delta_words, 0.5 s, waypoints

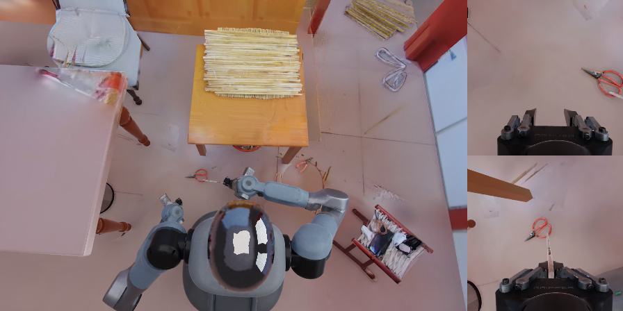R -46 1331 251, -39 90 21, 79 44 -42, 8. L -336 1445 161, -20 94 28, 82 1 57, 45. Camera 1706, 0 96 29, 100 0 0

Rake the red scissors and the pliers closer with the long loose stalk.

R right 36 near 42 tipnear 1 ccw 2 tipright 1 close 8 L right 0 tipaway 0 close 1
